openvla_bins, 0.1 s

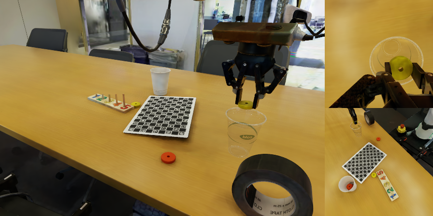R 204 -17 502, 1 91 41, -78 -25 57, 37. Camera 352, 1 -90 -43

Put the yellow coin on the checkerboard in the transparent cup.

128 128 128 128 128 127 0
